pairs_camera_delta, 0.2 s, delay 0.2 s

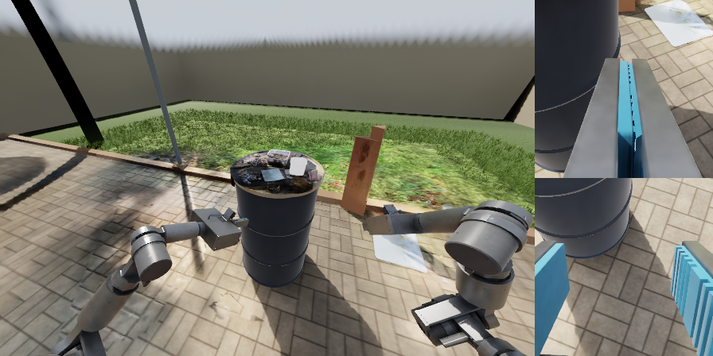R 334 151 539, -3 31 95, 100 -3 5, 44. L -81 155 609, 61 9 79, 71 37 -59, 0. Base. Camera 555, 1 -85 -53

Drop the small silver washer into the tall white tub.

R: grip=+1 | L: position x=+0 y=+0 z=+0 | base forward=+18 left=+7 turn_left=+0.0
